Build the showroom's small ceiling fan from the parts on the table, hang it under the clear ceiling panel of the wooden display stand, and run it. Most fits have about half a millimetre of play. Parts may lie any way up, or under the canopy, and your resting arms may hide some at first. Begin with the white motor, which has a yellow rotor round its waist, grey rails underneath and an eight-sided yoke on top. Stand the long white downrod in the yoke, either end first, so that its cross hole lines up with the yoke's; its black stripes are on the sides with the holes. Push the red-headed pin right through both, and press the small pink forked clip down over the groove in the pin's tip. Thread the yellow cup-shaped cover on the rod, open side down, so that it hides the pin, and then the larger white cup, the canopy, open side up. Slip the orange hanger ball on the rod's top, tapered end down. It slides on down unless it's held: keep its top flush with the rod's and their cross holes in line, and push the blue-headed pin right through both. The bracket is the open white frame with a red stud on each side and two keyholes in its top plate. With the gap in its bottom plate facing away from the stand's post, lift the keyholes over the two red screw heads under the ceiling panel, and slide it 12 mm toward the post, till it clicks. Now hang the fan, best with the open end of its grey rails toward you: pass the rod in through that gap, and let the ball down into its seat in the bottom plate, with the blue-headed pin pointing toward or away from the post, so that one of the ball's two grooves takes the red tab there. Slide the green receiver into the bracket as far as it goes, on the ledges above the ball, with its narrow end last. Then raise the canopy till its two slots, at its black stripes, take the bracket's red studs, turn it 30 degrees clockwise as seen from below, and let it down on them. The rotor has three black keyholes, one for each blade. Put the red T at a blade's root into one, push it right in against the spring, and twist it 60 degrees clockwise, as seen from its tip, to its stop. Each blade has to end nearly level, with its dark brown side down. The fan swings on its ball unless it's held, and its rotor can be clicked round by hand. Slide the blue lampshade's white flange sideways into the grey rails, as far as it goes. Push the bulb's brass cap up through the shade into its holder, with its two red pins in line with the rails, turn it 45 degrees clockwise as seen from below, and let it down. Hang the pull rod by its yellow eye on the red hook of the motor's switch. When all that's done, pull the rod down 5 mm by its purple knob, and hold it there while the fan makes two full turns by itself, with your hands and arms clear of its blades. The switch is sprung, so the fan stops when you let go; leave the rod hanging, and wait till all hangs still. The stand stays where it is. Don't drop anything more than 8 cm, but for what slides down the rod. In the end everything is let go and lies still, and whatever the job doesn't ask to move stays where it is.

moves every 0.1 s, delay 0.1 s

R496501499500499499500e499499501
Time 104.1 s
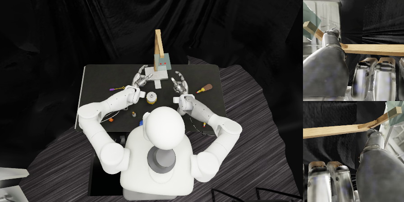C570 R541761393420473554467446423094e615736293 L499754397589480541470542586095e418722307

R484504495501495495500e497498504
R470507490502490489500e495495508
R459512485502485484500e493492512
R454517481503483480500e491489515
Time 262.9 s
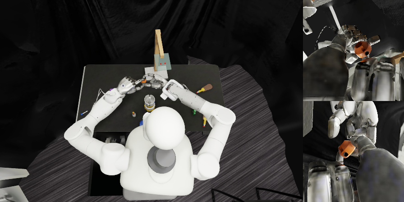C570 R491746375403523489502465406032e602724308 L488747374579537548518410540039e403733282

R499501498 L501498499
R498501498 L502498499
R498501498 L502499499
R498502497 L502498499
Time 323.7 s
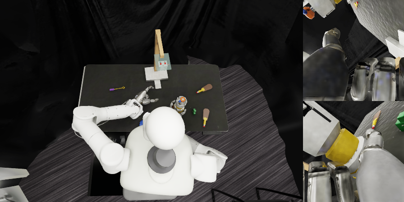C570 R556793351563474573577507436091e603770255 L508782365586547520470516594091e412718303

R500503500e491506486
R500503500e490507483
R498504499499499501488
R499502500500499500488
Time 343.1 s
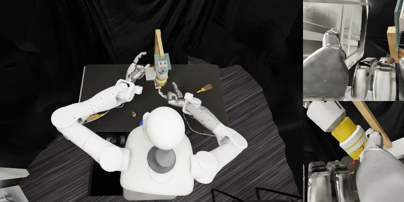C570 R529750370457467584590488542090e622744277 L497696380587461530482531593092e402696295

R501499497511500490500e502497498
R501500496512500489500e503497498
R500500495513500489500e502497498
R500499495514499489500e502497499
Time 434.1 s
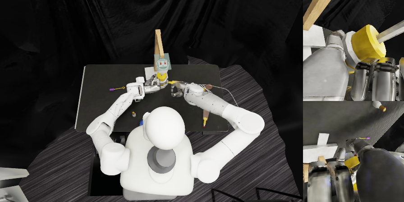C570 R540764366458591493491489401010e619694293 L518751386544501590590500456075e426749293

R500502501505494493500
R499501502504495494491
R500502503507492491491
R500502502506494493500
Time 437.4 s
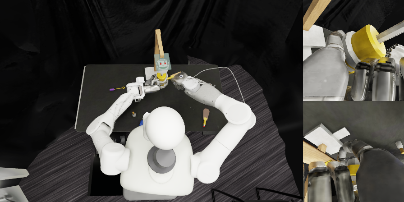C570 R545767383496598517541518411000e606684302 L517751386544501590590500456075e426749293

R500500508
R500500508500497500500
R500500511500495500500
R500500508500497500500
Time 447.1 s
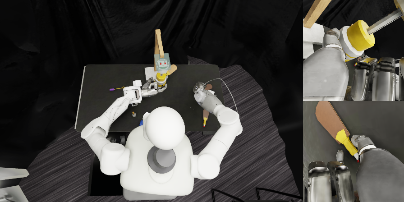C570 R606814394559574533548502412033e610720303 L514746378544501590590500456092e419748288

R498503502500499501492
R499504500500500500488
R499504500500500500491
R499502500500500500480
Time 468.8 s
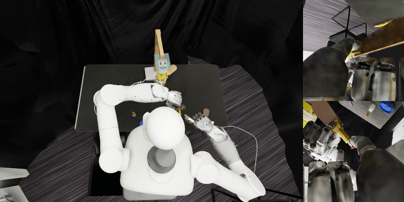C570 R560758321429539559528592473029e629736223 L550765334534591475594469516006e449690324

L494502521481481501499e488515500
L490503526475476501499e485519499
L488503526473477500499e484519498
L488503522477481499499e487516498
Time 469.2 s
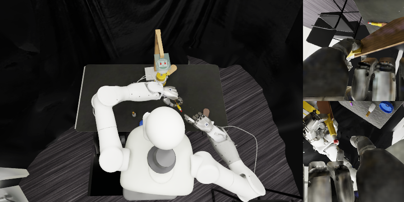C570 R560758321429538559528592473029e629736223 L547766344544580460584480551005e444695323

L491502513486488499499e491509498
L496501505495496500499e497504499
hold
hold
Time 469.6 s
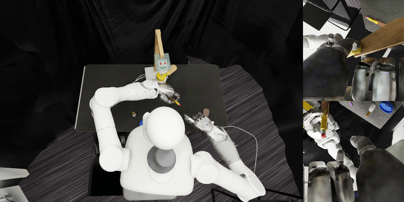C570 R560758321429538559528592473029e629736223 L544766348551572454575489565005e441699323

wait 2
L501501499498499499499e500503500
L503502497494497499499e500507500
L505502494488496498499e499511500
L507503492482494497499e499517499
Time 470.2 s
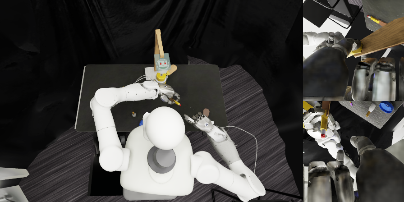C570 R560758321429538559528592473029e629736223 L545767347554568450573492568005e441702323

L509503489476492497499e499522498
L510503488471491496499e498526497
L510501488468491495499e498530495
L510499487465491493499e497532493
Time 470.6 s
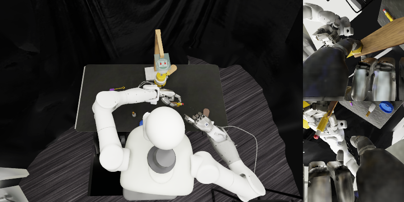C570 R560758321429538559528592473029e629736223 L549767343564541436565516575005e440711321

L508496489462491491499e497533491
L505493493460493490499e497535488
L501491497459493488499e497535486
L497490501460493485499e496534483
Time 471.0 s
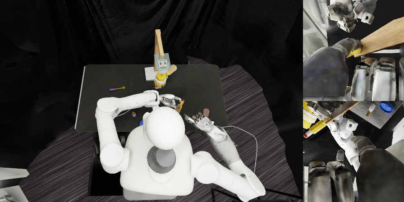C570 R560758321429538559528592473029e629736223 L552765339575490435562547563005e439726317

L492491507461494483499e497533481
L487492513463493482499e496531480
L482494516466493482499e495528479
L476497519469493481499e496526479
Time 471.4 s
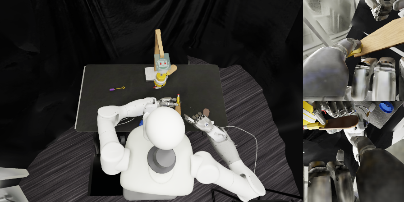C570 R560758321429538559528592473029e629736223 L547760343569438464572558538005e438740309

L473500520473492481499e496523479
L472504519477491483499e496519480
L473507517481492485499e497516483
L476507513485494488499e498512486
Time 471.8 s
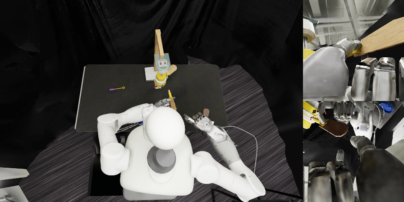C570 R560758321429538559528592473029e629736223 L535760351549413500584547528005e437749301

L482506509490495491499e498509489
L489504506494497495499e499505494
L497502502497499499499e499502498
hold
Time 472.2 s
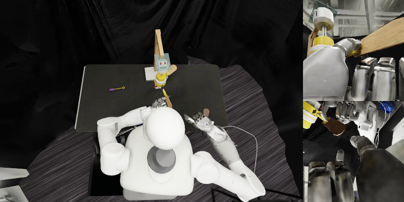C570 R560758321429538559528592473029e629736223 L529762354539409514587541527005e436752297

hold
hold
hold
R500500501500501500540
R501500501500501500540
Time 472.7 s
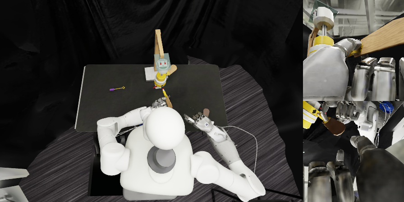C570 R560758321429538559528592473040e629736223 L529762354539409514587541527005e436752296

R501500501499500500540
R500500501500500500526
R500500500500500500512
hold
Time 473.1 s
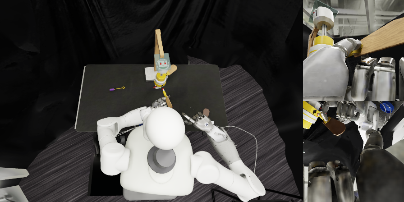C570 R561758321429538559527592473090e629736223 L529762354539409514587541527005e436752296

hold
hold
R501500503500501500500e499502500
R504499509498503502500e498505501
R508498517496506505500e497508503
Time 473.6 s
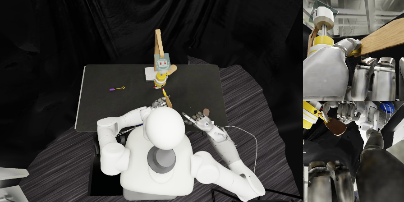C570 R561758322430538560527592472091e629737223 L529762354539409514587541527005e436752296

R511496524494508508500e496512506
R513495530492509511500e495516509
R513495535491510512500e494518512
R513494539490510514500e494520516
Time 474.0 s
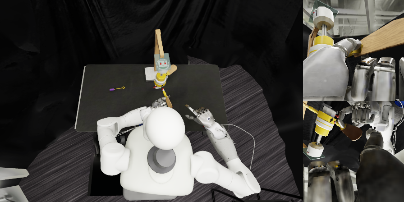C570 R566757334432536564510591460091e627743227 L529762354539409514587541527005e436752296

R512493542489509516500e493521521
R508493543487507516500e493521526
R503492544487505516500e492519530
R497491544487503516500e492517534
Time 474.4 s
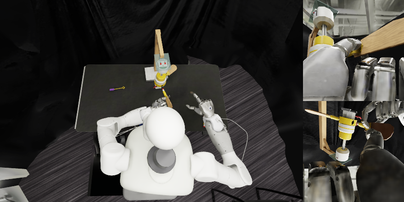C570 R569755353432533566484580443091e623751237 L529762354539409514587541527005e436752296

R491490542486501516500e492514537
R485488540486498514500e493510539
R479485537487496511500e493505542
R476483533488494509500e493501541
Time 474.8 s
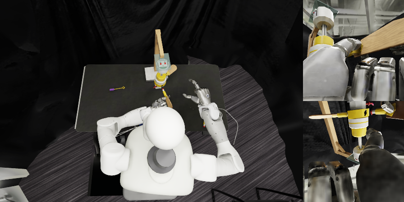C570 R564751371425532558469560426091e620756253 L529762354539409514587541527005e436752296

R474483528489493507500e494497539
R473483523490493505500e495494536
R474484519491493503500e495492532
R477485514492494502500e496491528
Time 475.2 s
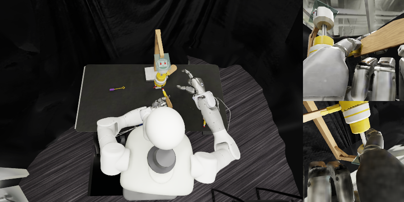C570 R552744382417534544472543414091e617755269 L529762354539409514587541527005e436752296

R482487510494495501500e497491521
R487491507496496500500e497493516
R493495503497497500500e498496509
R498498501e500499503
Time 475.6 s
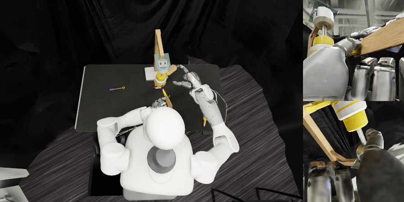C570 R544739386414536535478536409091e615752278 L529762354539409514587541527005e436752296

hold
hold
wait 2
R494503501497499499500e499498505
R480510504491494496500e497490517
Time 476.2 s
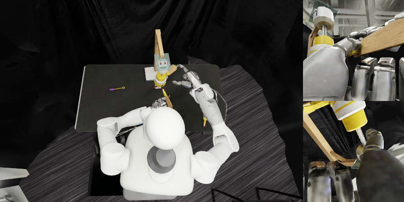C570 R544740386413537533480534408091e615751280 L529762354539409514587541527005e436752296

R468515505484489492500e494480531
R465517503480487487500e492471538
R472516501480487483500e492466537
R484511499485490484500e493468529
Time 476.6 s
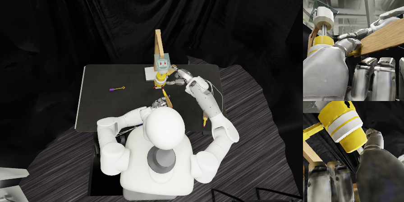C570 R531747387418557507499511401091e612742291 L529762354539409514587541527005e436752296

R494505498492495489500e496478516
R499502500497499496500e499492506
hold
hold
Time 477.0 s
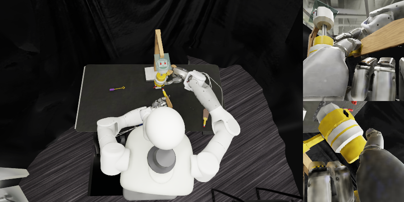C570 R528749387426567495507499400091e610734298 L529762354539409514587541527005e436752296

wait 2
R497502500
R495504500
R495505499
R496505500
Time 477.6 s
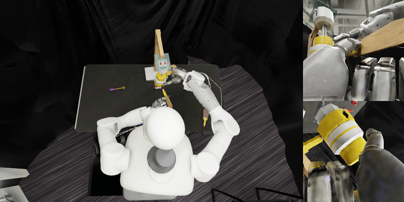C570 R527750387426567495507499400091e610735298 L529762354539409514587541527005e436752296

R496504500
R497504500
R497504500
R497503500
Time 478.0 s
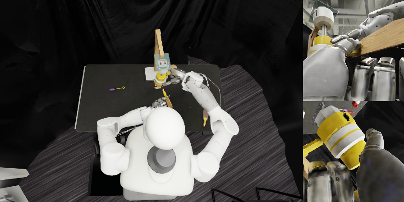C570 R525752386426567495507499400091e609736298 L529762354539409514587541527005e436752296

R497503500
R497503500
R498503500
R498503500
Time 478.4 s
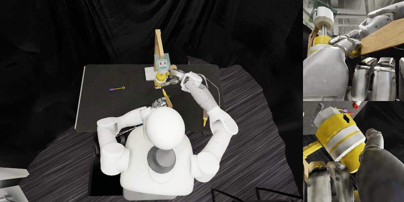C570 R524753386426567495507499400091e608736299 L529762354539409514587541527005e436752296

R497503500
R497503501
R498503501500500499496
R498503500
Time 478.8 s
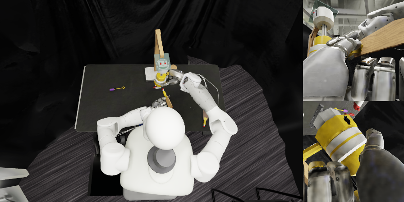C570 R522754386426567495507499400091e608737299 L529762354539409514587541527005e436752296

R498502500500500500491
R499502500500500500492
R500502500500500500460
R500500500500500500460
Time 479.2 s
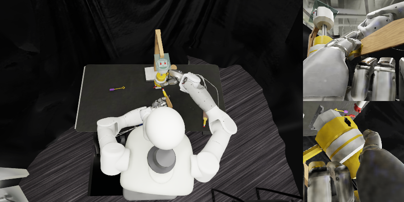C570 R522755386426567494507499400079e607737299 L529762354539409514587541527005e436752296

R500500500500500500460
R500500500500500500460
R500500500500500500460
hold
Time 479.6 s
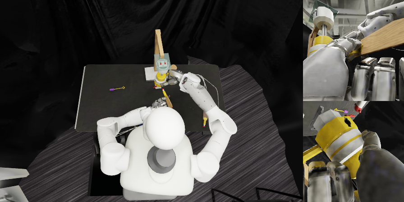C570 R522755386426567495507499400077e607737299 L529762354539409514587541527005e436752296

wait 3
L499500502
L499500503
L499499504501499499499
L499499504
L500499503
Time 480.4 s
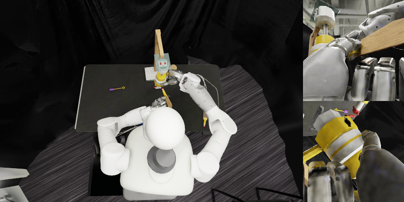C570 R522755386426567495507499400077e607737299 L528763355538409514587541528005e436752297

L500499503
L500499504
L499500504e502504496
L499500504e502505495
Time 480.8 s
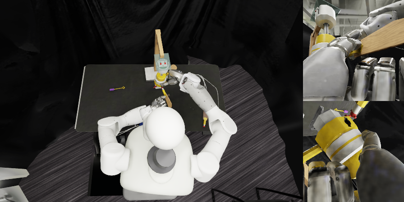C570 R522755386426567495507499400077e607737299 L528762357538409514587541528005e437752297

L500501502
hold
hold
hold
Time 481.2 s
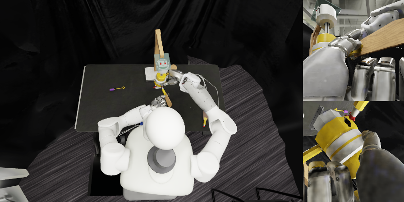C570 R522755386426567495507499400077e607737299 L528763358538409514587541528005e438753296

hold
L501499501499502501499
L501499502498504502499
hold
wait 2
